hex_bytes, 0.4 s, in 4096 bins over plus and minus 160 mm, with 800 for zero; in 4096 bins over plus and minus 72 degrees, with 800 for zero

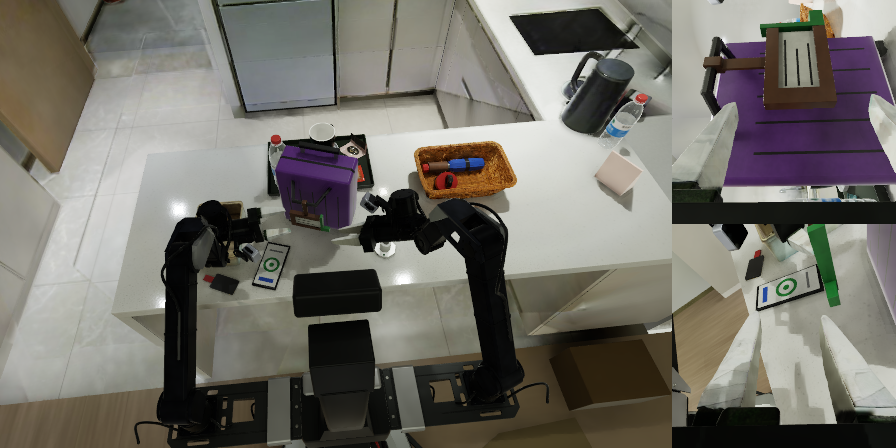R -8 869 536, -94 32 12, 24 38 89, 40. L -168 879 591, 98 0 19, 0 100 -1, 95. Camera 1018, -2 83 55, 100 2 0

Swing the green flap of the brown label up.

80080080080080080097A8057FA9FA80A80E8070A1
